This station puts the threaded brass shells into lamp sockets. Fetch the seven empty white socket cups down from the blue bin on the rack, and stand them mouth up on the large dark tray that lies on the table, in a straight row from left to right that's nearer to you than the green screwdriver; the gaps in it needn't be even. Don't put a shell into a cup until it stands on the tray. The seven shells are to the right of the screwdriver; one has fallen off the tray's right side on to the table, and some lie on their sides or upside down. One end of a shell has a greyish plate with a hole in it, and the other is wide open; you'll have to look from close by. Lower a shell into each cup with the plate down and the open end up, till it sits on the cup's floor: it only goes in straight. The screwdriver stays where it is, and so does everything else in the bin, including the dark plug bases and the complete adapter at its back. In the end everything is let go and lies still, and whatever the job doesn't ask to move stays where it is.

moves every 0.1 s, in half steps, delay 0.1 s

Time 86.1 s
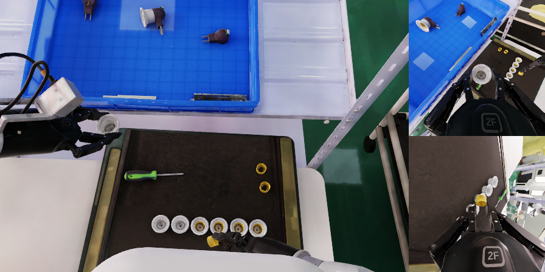C565 R506734291436570533433429521021e594642213 L456674328559571539552504414048e380613243

R449496519552430465490 L510622403492520500490
R447496521552428465490 L511632411492518500490
R447498521550428465490 L513636419494516498490
R449502523550430465490 L512642431494514498490
R453506521550430465490 L514646435494512498490
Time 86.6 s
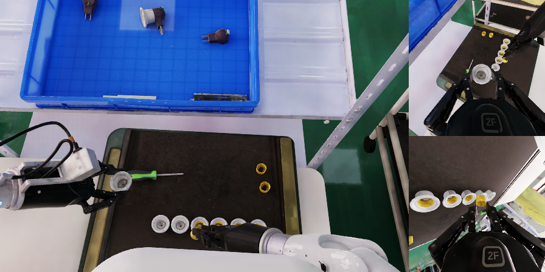C565 R495734296440576527424458451021e587642226 L458702311564572528538503407048e379625234

R453510519548432465490 L519646447494508498490
R453510523546436465490 L521648455494504498490
R463512518534454474490 L520636467
R471510514523472483490 L520622473
R484508507511486491490 L519588483
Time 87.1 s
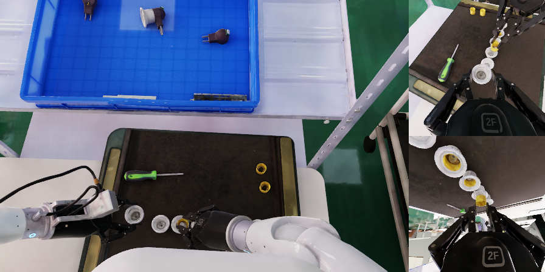C565 R485738300448581527453499412021e578642236 L461739302565572524533501406048e387639232

R490498503504496498490 L517562489
L512528499
L508508498
L506498500
hold
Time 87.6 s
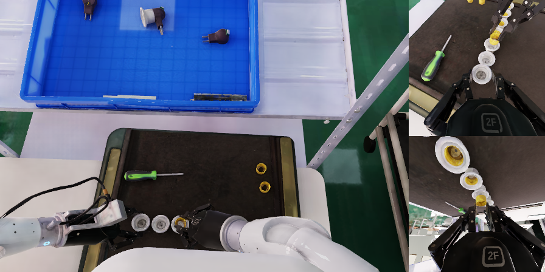C565 R484737300449581528453500412021e576642237 L462744301565572523534500406048e393644233

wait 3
R498508504 L500508500
R494516506 L500516502
R496520504 L500520500
R498520498 L502516500
R500520498 L502508502500500498519
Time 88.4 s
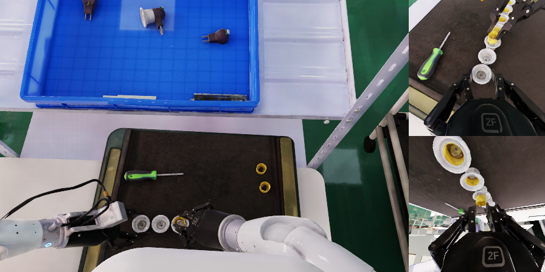C565 R484740301449581528454501411021e575643237 L462748301565572524534500406048e394645234

R500518498 L502500502500500498519
R500510498500500502517 L502496502500500500515
R500506498498500500517 L502496502
R502504500498500500513
L494506496
